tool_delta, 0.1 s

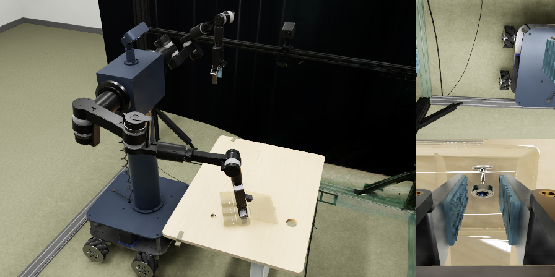R 154 1255 1221, 17 99 1, 9 0 -100, 25. L 51 989 2029, -2 100 -2, -32 -3 -95, 84. Camera 1278, 0 56 83, 100 0 0

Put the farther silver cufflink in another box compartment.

R500499493500500500501 L500500500500500500500
